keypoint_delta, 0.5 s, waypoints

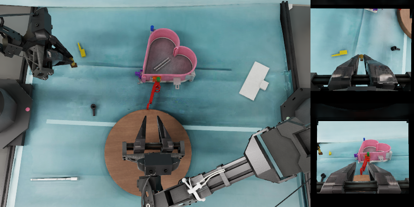R 20 694 153, -4 9 100, 100 5 3, 27. L -215 732 338, 71 70 4, 15 -11 -98, 10. Camera 815, 4 96 27, 100 -4 0

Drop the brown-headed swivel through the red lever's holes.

R521481487472461493480463505 L561485499506477451509490427
